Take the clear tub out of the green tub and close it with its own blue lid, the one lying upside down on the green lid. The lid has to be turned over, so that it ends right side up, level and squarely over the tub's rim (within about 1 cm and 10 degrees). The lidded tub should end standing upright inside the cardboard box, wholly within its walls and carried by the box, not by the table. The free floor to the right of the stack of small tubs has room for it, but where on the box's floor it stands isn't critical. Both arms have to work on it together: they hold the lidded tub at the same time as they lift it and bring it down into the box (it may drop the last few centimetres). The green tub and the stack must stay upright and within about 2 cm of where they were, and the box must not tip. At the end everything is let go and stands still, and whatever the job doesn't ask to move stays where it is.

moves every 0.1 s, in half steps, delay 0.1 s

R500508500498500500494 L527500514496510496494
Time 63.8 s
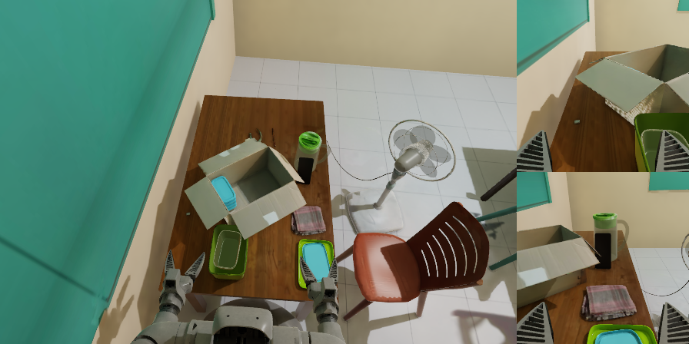C555 R559801355503535594600503496119e533751195 L433802361508538592600501491119e422747200

R500516500496498500494 L554500528492520495494
R500520502 L563492538494524494494
R498520502496498500492 L565490540493524492488
R498520502496498498494 L567490540493524492488
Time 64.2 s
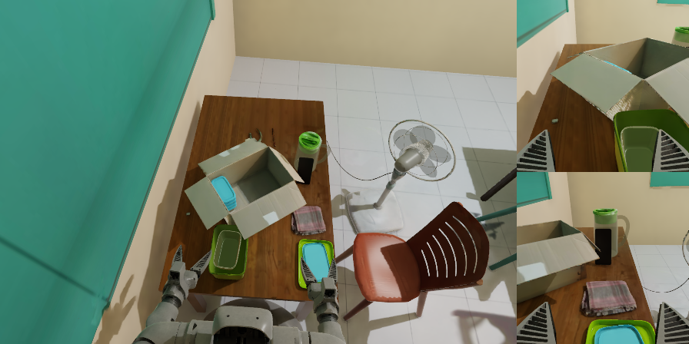C555 R560804355502537593600503497111e533753195 L443804366521544588598496479108e417757207

R498518502 L565488540494524494500
R500520500496498498491 L565488540494524494491
R500518502496498500494 L565488542493526492494
R500518502496498500500 L561488542494524494500
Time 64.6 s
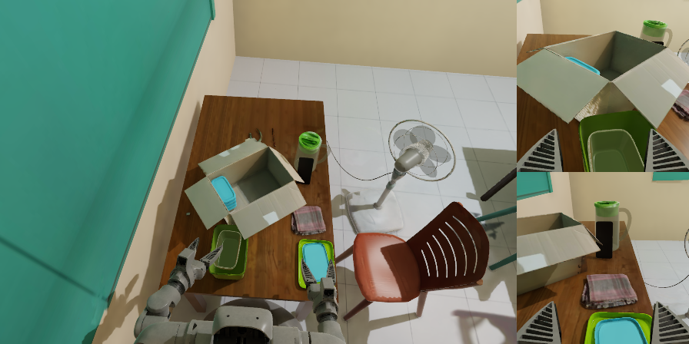C555 R559808355501539592600503498100e534754196 L457804372538548579592489463093e410775224

R500520502496498500492 L559490542494522494489e461558627
R500520502496498500494 L563490542493524492494e461542629
R498520502496498500495 L553494542494522496494
R498520500496498498491 L557492542494524494489
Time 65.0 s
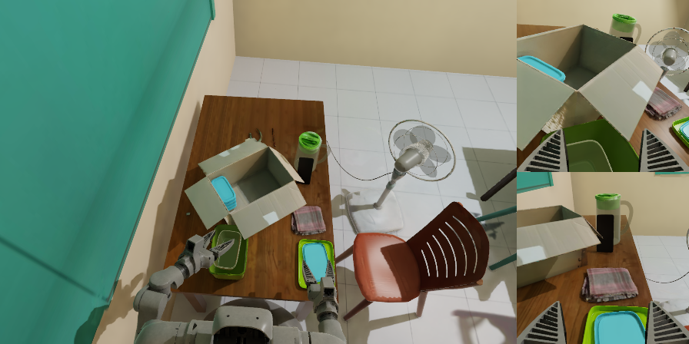C555 R560812355500542591600503498091e535757197 L470803379553550568584482449083e403786249

R498520500496498498494 L565490540493526492494
R500520502496498500500 L553494540494522496496
R500520502496498500492 L551496541494520498488
R500520502496498500494 L555496540492522497494
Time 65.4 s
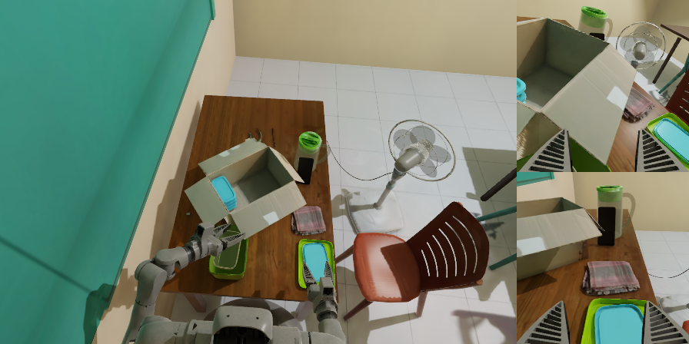C555 R559816355499545589600502500080e537759198 L485802386568551553571473435065e395785274

R500520502496498498495 L551494539492522497496
R498520502496498498491e518512505 L554486524494512506500
R500520500496498500494 L561480508493506517500
R498520500496498500500 L562480504494504522500e485432631
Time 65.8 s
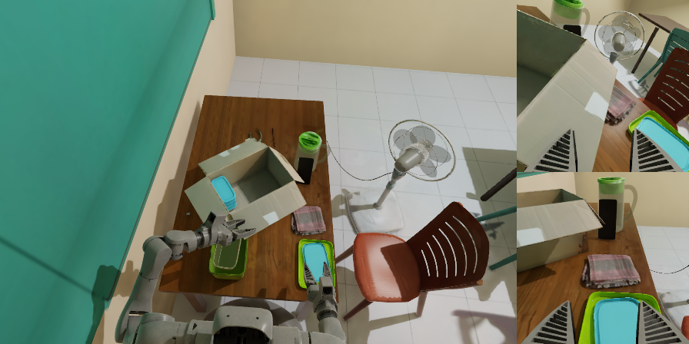C555 R559820355499547588600502501069e539761199 L496802389573554543564469430061e391780293

R500520502496498498492 L562476502494502526500e498420646
R500520502496498500494 L564470502494500528500e505400658
R500520502496498500495 L564468502492498533500e515374667
R500512502 L535472512496494526500e510390624
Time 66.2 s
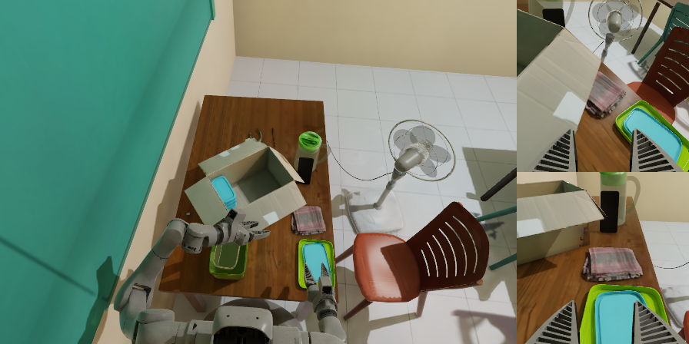C555 R559824355498550587600502502060e540763200 L511800384567566536565473429061e391767315

R498516502496498498494 L527466520500492526500e503320628
R500524500494498498494 L547466509496492528500
R500518502496498500495 L528456526501490520500e529278600
R500516502498498500490 L480470533505482516494e507322550
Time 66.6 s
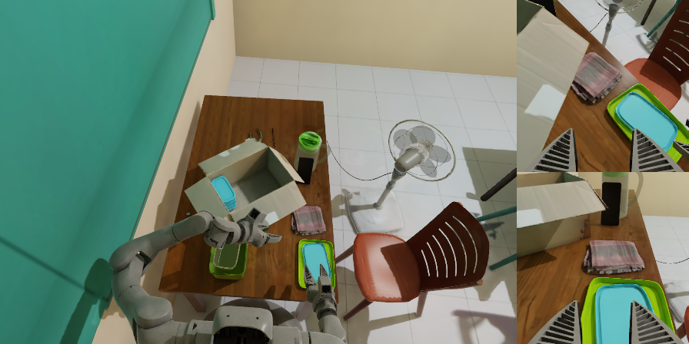C555 R559827355497552585600502503054e541765201 L520801380554578531569479431061e393741337

R500518502496498500491 L444486534507474512494e485366509
R500518502 L440492524507476508492
R500516502496498498493 L441506510504480506488
R498518502496498498494 L438518502502480506489
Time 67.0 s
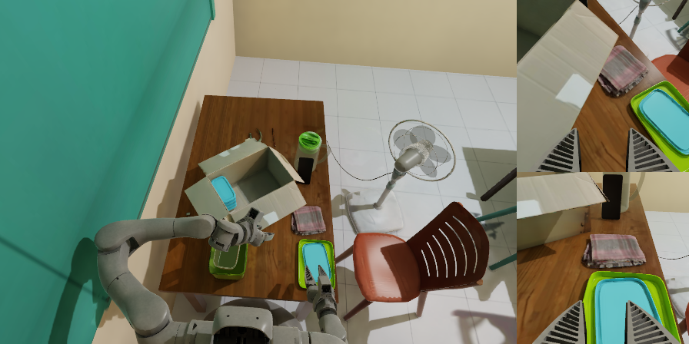C555 R559831355496554584600502503042e542767202 L510802382542582538580486441049e393717341

R500518502 L436520504502478506500
R500512502 L461500513506486502500
R500510504498498500494 L463498515506486502494
R500512504496498500494 L444524498500482504494e502454494
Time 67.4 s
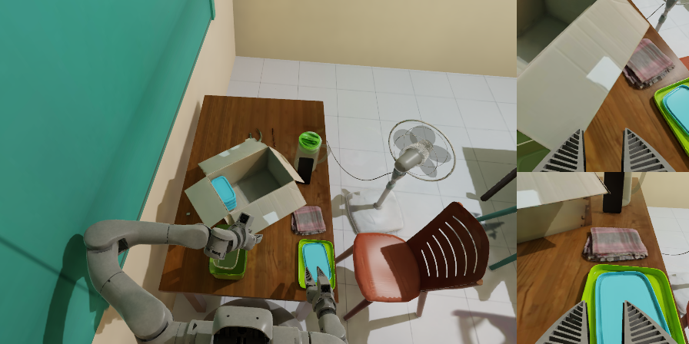C555 R559834355496556583600501504036e543768203 L499808381534584543587490452040e391708339

R500518502496498498494 L440514506504480504495
R500512502 L467496512506488502500
R500514500496500500491 L464506506502488504494e512464501
R500516502496500500492 L446524500500482506491e520458505
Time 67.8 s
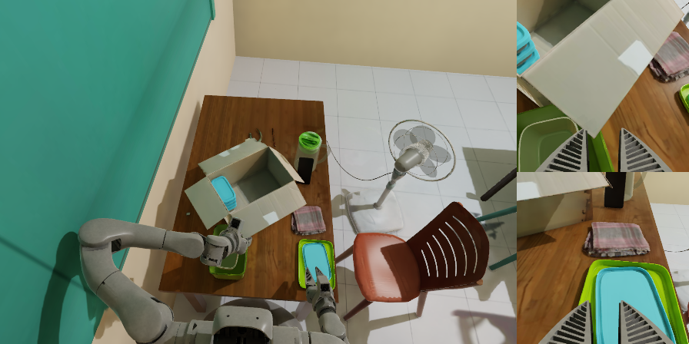C555 R559837355495558581600501505027e544770205 L488813380526585546592493462033e391702338

R500516504 L448514504504482504493
R500512502498498498500 L468504506504488502500
R500508502498498498494 L472506504502490502491e516476505
R500510502498498500494 L470512500500490504494e520478507
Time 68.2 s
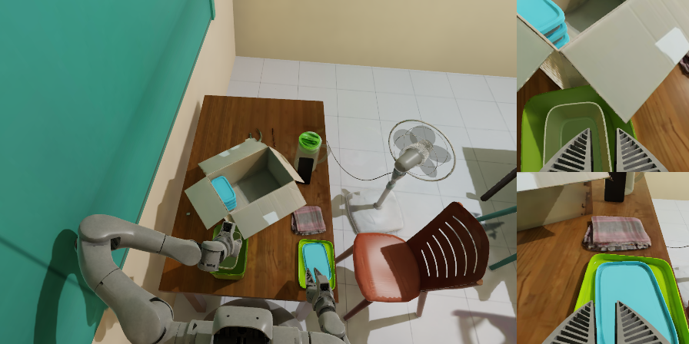C555 R559840355495560580600501506018e545771206 L477819379517586549596496474019e394696339

R500510502 L476508502502492502500
R500508502 L478510498500494502500
R500504502498500500500 L482508497500494502500e520480507
R498502502 L484506499500494502500e529474510
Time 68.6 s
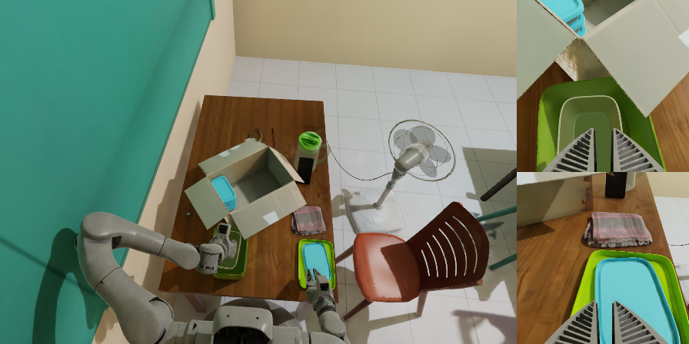C555 R559842354495561579600501506015e545772207 L473821379513586550598498478017e396694340

R498502502 L492500503
L492502501500498500500
R500502502 L492504499e527478508
L492504499500496500500e537472512
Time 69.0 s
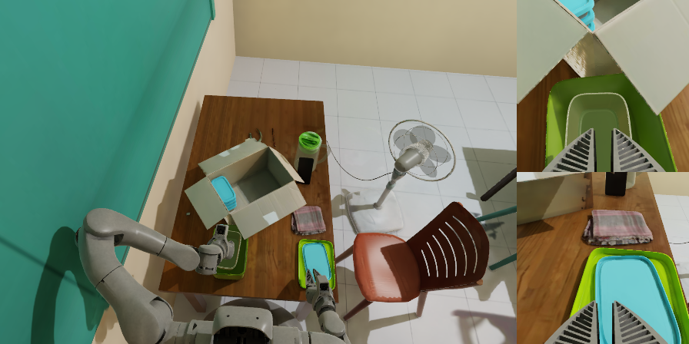C555 R559842354495561579600501506015e545772207 L470822379511586550598498481017e399691341

R498500504 L496496504
R498500504 L494502498502498502500
R500498504 L496502498e522486506
R500498504 L500502496e520486505
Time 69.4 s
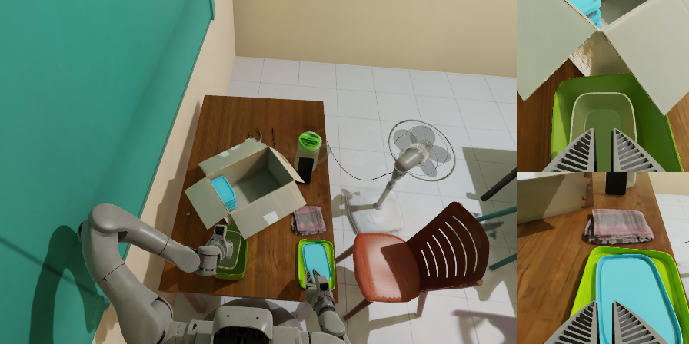C555 R559843354494561579600502506015e545772207 L469822379510586551599499483017e404688342

R500498504
hold
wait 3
R495514510498498498500 L500530506
R489526519498496498500 L501560512
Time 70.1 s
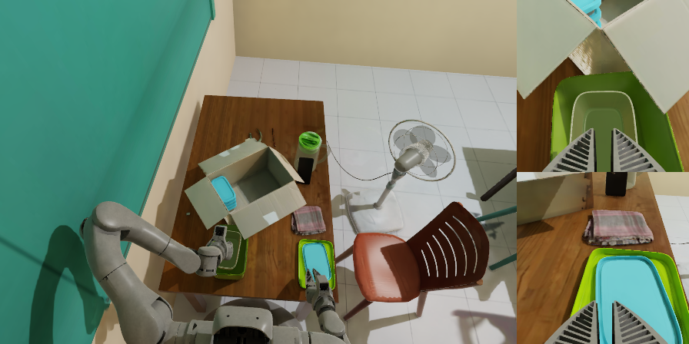C555 R559843355494561579600501506015e546773207 L469823379510585551599499483017e407688344

R493522515 L498554506
R493524515500498500500 L500556506e548524527
R489530519500496500500 L503566514e556532530
R493522515 L503548510
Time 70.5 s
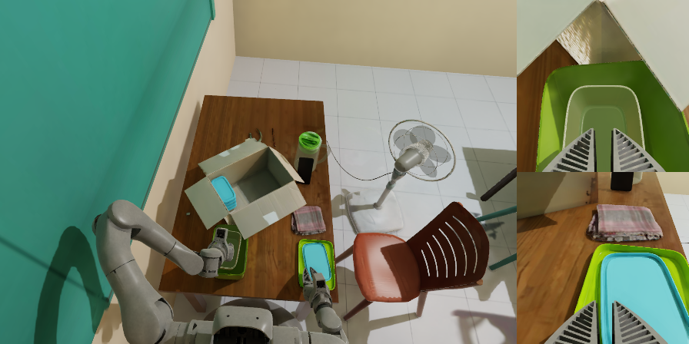C555 R557848358493562578600501508015e547776211 L469834381510585551599499483017e412694349

R497516510 L501550510
R497520508 L503562520
R498520506 L503560516e533540516
R500516504 L505548508e531532514
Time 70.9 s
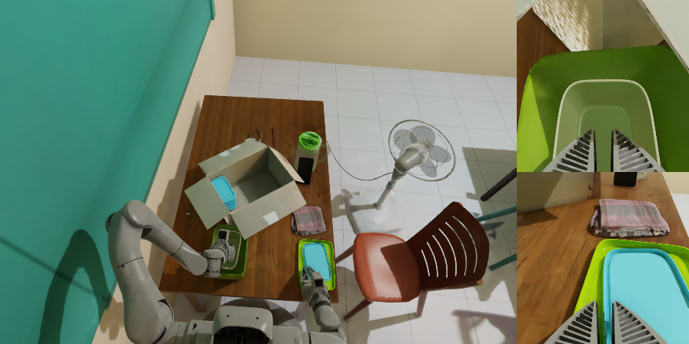C555 R556852360492562578600501509015e547778213 L469845385509585551599499483017e418702352

R500508502 L500528502
R500504500 L500514498
R500504500500500500494 L500506500500500500540
R500504498500500500494 L498504500500500500540
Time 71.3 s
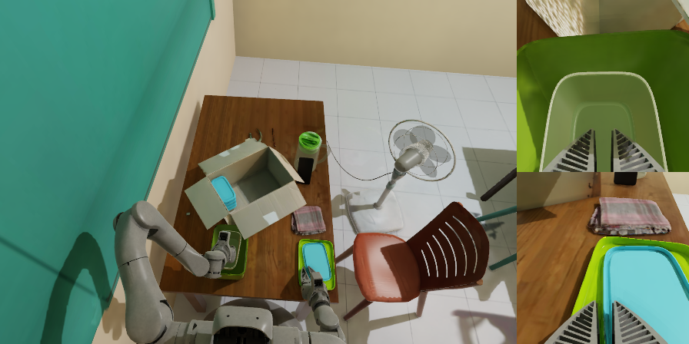C555 R556854361492561579600501509013e547779214 L470850385509586551599499483026e422705354

R500504498500500500493 L500502502500500500536
R500502496498500500495 L498502502500500500519
R500502498 L498502500500500500511
L500502500500500500510
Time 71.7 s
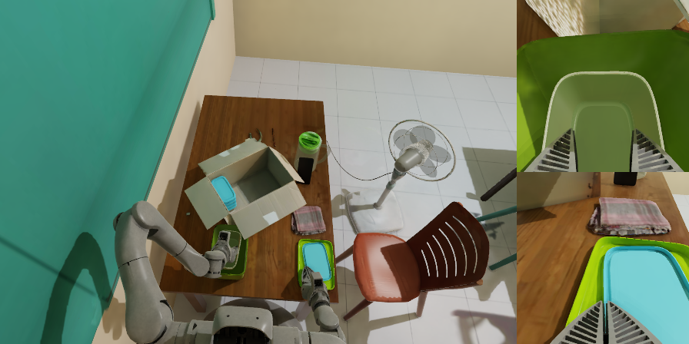C555 R556854361492561579600501509001e547779214 L470850385510585551599499483061e422706354

L498502500500500500510
L498500500500500500510
R500494498 L497482492498496500510e508482499
R500488498 L497466484498492500510e508470497
R500480500 L503448484500490498510
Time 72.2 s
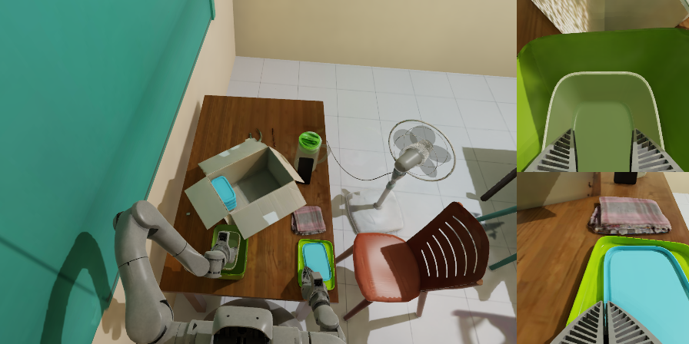C555 R556854361492562578600501509001e547779214 L469848384508586550599499485061e422704353

R502476500 L503442482500488498510
R500468500 L499436484502492498510
R498462500 L495434486502496498510e501434482
R498458500 L491432487502498496510e498424476
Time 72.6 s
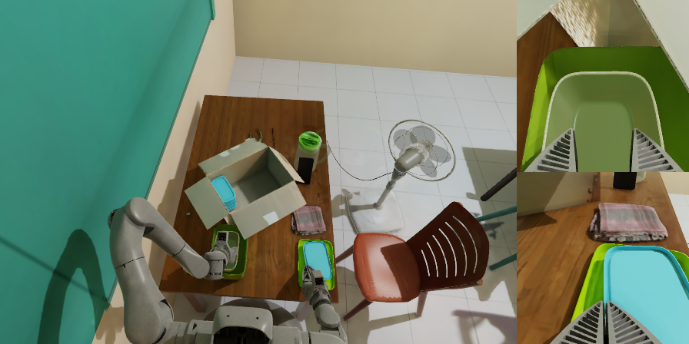C555 R556849361493562578600500509001e548779213 L468838379506586550600498491061e420696351

R498456498 L495428490504500496510
R498454498 L501428490502500496510
R498454500 L507428487502500498510
R498458500 L525432486502504498510e512434469
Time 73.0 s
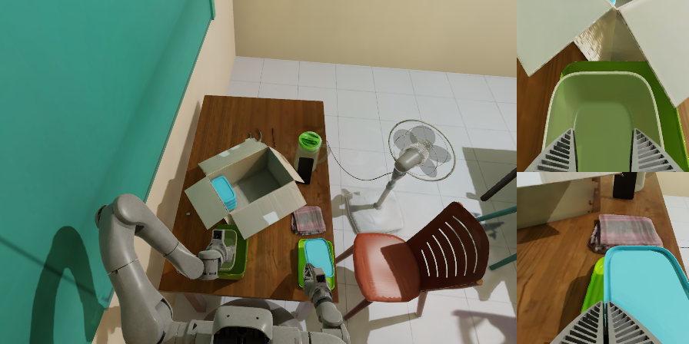C555 R556840361493562578600500509001e548778213 L467825376507586550600496492061e419683346

R498464500 L535442486502506498510e526438472
R498470502 L538450491504506500510
R498480502 L522472497502504500510
R498482504 L514480495500502500510
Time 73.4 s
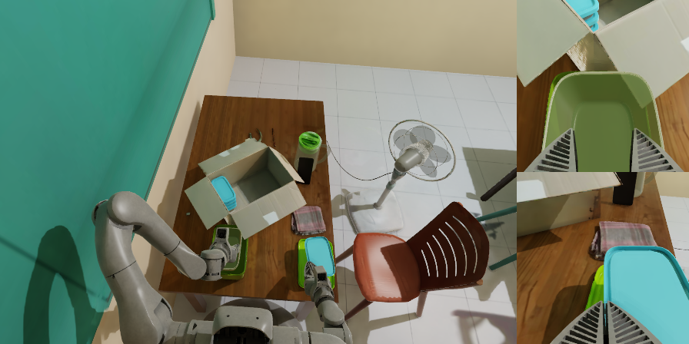C555 R556835360492562578600500509001e548778213 L473815373509586551599495489061e421673341

R498480504 L516476493500502500510e523466482
R498480504 L518476493500502500510e527464480
R498482504 L518476499502504500510
R498484502 L514482497502502498510
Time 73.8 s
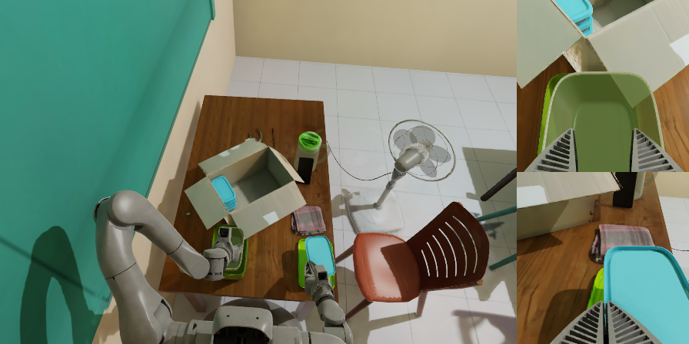C555 R556832360492562578600500509001e548779213 L476811372510586550599496488061e424668339

R498486502 L510486493500502500510
R498488502 L508488495500502500510
R500490502 L508490497500502500510
R500490504 L508490497500500500510
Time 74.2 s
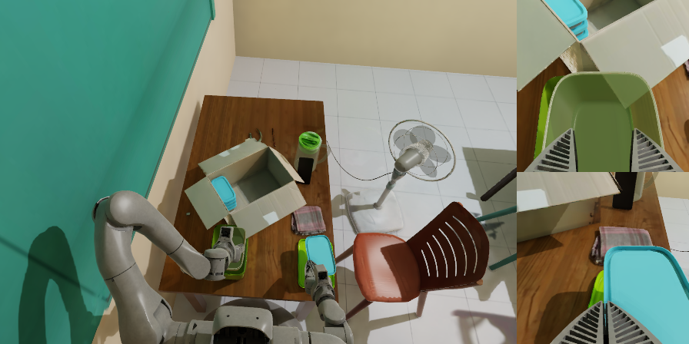C555 R556831360492562578600500509001e548779214 L478809371511586550599495487061e424667338

R498488504 L506490498502500500510
R498488504 L506492498502502500510
R498492504 L506494498500502500510
R498494504 L504494500500502500510
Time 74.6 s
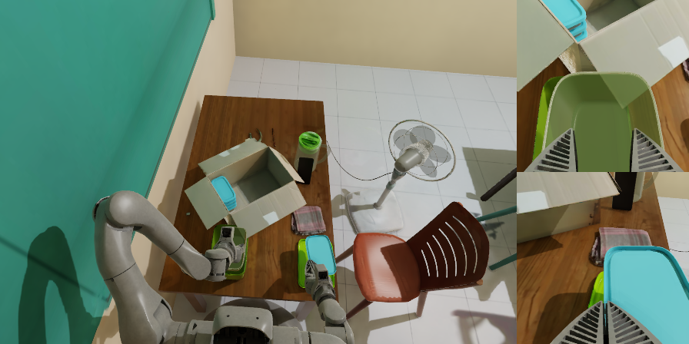C555 R556830360492562578600500509001e548779214 L479808370511586551599495487061e424666337

R498494502 L502496500500500500510
R498494502 L500496502500500500510
R498494502 L500498502500500500510
L500498502500500500510
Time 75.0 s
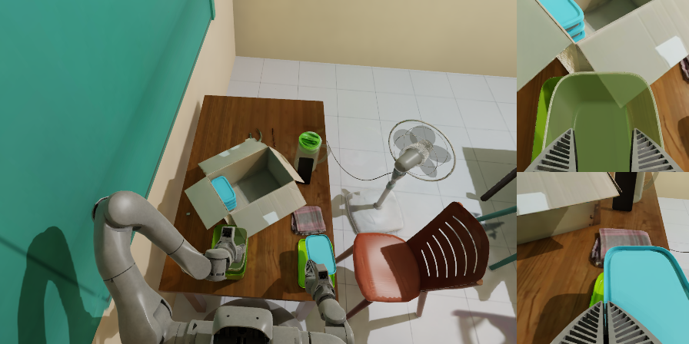C555 R556830361492562578600501509001e548779214 L479807370511586550599495486061e424666337

L500500500500500500510
L500500500500500500510
L500500500500500500510
R500492498503500510500 L530504502502508496510
R498486494505500520500 L562506504502518494510
R499488490506500524500 L576510503502524494510
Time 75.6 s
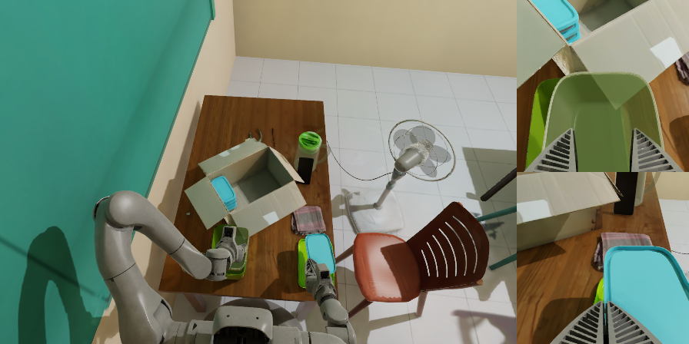C555 R556827361489560579599505510001e548779214 L483807371514585550598494483061e425666337

R499496492501500514500 L546510499502516498510
R499496492501502514500 L546510499502516498510
R497490492503500520500 L566508501502522494510
R501488492504502524500 L576510501502524494510
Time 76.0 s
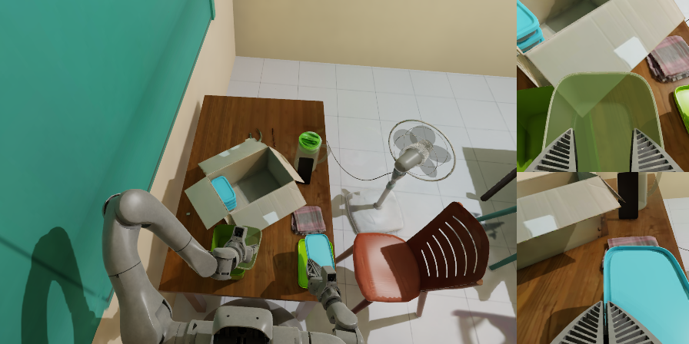C555 R555824360481556581598518511001e545779213 L495809372524584549595491470061e429668339

R502496494503502516500 L548508499502516498510
R500494496503500514500 L548512497502516498510
R499488492503500520500 L564512498502520496510
R499486492504502524500 L574514499502524494510
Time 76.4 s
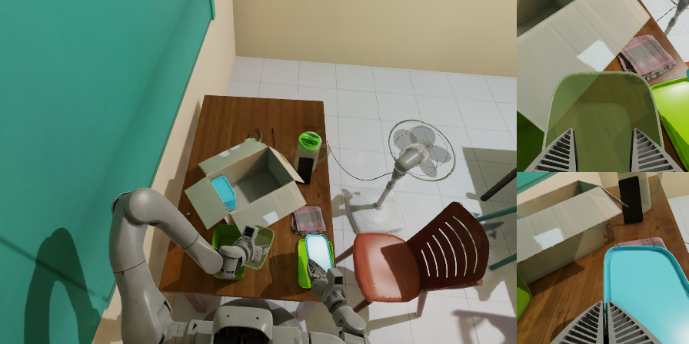C555 R555822358474550582595531511001e543779214 L507810372532582547590489458061e434670341

R502494496503502514500 L546512499500516496510
R502492496503500516500 L540522497500512500510
R500484494506500524500 L556530498502514500510
R500488494503500522500 L558532496502516500510e530538522
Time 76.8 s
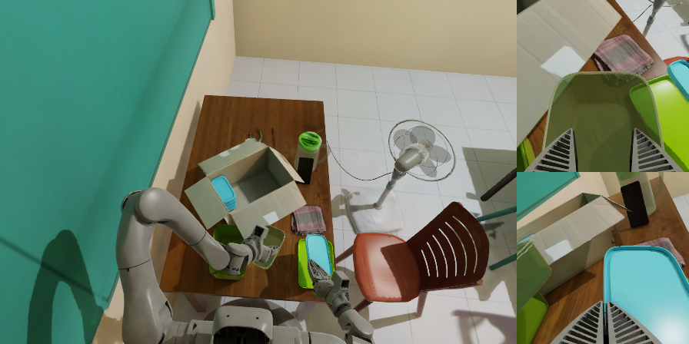C555 R554818357467544584589543512001e541780215 L517813373539581544585487448061e439673343

R500488494503500522500 L548546495500512502510e532548524
R498486494504500526500 L542560495498506506510
R500488494504502524500 L538558493498504506510
R500490494503502522500e508500499 L528564492499500508510
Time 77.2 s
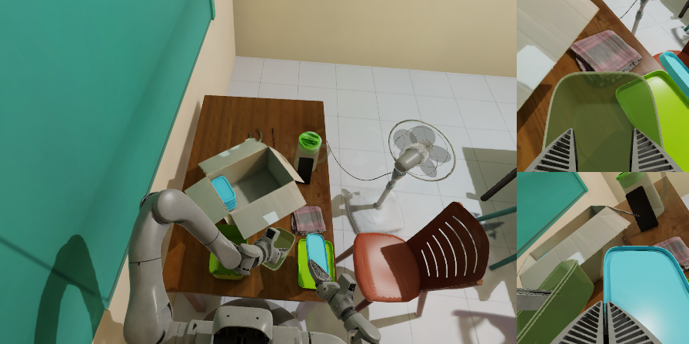C555 R554814356460533585580559514001e541781217 L528823374540581542581490443061e448683348

R499488492504500524500e512500497 L520572493499498510510
R503490490503500522500 L521576491499498510510e549568513
R502496494503500514500 L515548491498498506510e528544506
R500496496503500514500 L513548489498498506510
